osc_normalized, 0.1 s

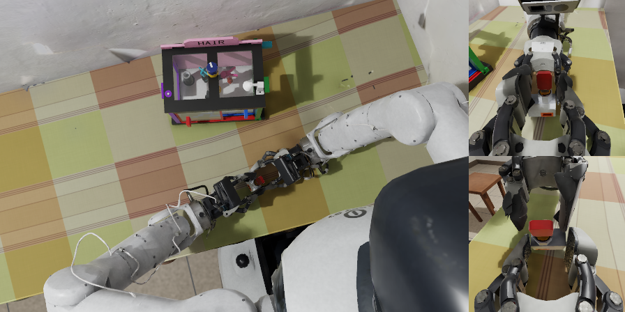R 228 119 47, -25 95 -16, 97 26 1, 45. L 221 118 90, 26 -95 -15, -96 -26 -2, 32. Camera 209 171 1185, 8 -1 -100, -25 -97 -1

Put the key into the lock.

[0.000, 0.000, 0.000, 0.000, 0.000, 0.000, 1.00, -0.012, 0.034, 0.021, 0.000, 0.000, 0.000, 0.46]
